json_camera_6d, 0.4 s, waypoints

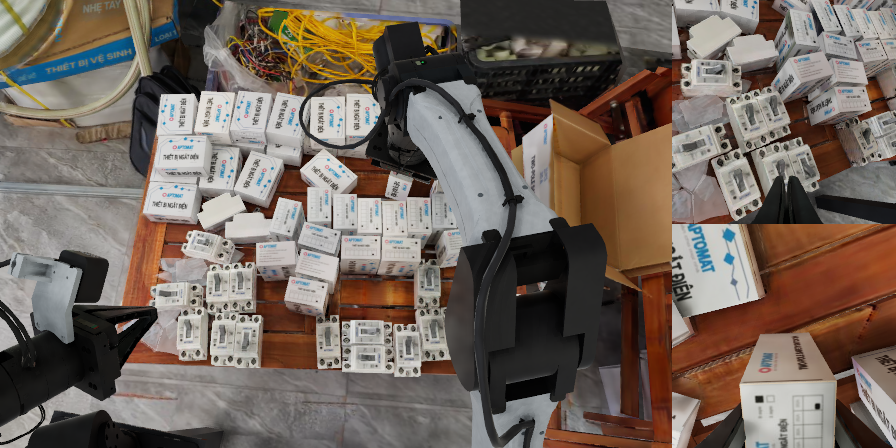R 103 -87 715, 9 20 98, 93 34 -15, 37. L -210 101 525, 51 -27 82, 86 17 -48, 3. Camera 703, 0 -36 -93
{"right": {"position": [0.103, -0.087, 0.715], "rotation": [0.357, -0.921, 0.152, 0.930, 0.336, -0.150], "gripper": 0.037}, "left": {"position": [-0.210, 0.101, 0.525], "rotation": [0.009, -0.950, -0.313, 0.860, 0.167, -0.482], "gripper": 0.003}}

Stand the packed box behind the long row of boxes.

{"right": {"position": [0.104, -0.087, 0.715], "rotation": [0.358, -0.919, 0.163, 0.930, 0.336, -0.148], "gripper": 0.054}, "left": {"position": [-0.210, 0.101, 0.526], "rotation": [0.010, -0.950, -0.313, 0.860, 0.168, -0.482], "gripper": 0.002}}
